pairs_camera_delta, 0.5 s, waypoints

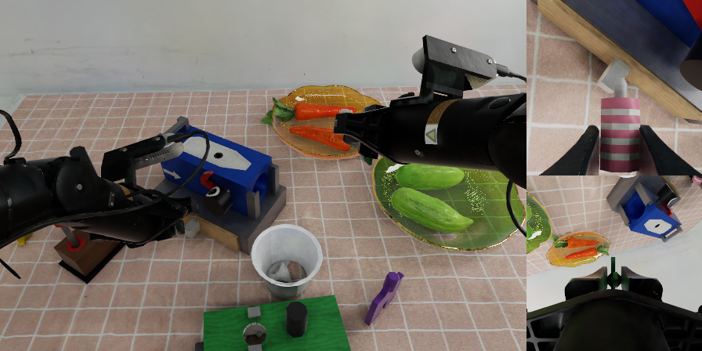R 117 -50 455, -33 -9 94, -93 -11 -34, 17. L -133 76 543, 27 29 92, 94 -27 -19, 19. Camera 529, -3 -70 -71

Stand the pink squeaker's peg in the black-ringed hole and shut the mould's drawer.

R: position x=+0 y=+0 z=+0 rotation rx=+0.1 ry=+0.0 rz=+0.0 grip=-17 | L: position x=+15 y=-57 z=-21 rotation rx=-11.0 ry=-2.6 rz=-34.4 grip=-19
